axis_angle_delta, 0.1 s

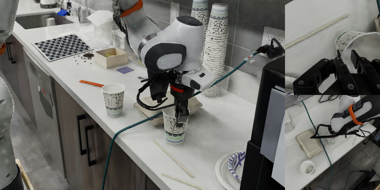R 562 87 94, 9 17 -98, 49 85 19, 26. Camera -17 -593 620, 49 75 -44, 84 -54 0

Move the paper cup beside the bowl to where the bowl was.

position: -0.2 0.0 0.0; gripper: 2.6
